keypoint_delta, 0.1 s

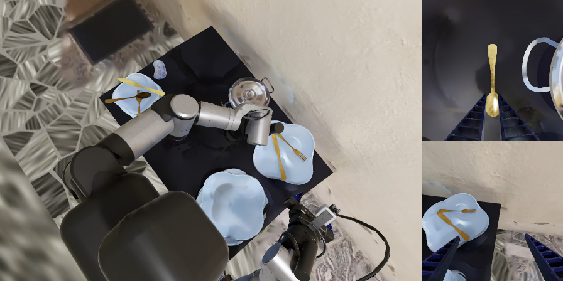R 338 880 9, 54 59 61, 73 4 -68, 103. L 79 1058 320, -30 91 27, 66 0 75, 20. Camera 1098, 0 97 25, 100 0 0

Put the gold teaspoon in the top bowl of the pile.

L499501502502501503496501496
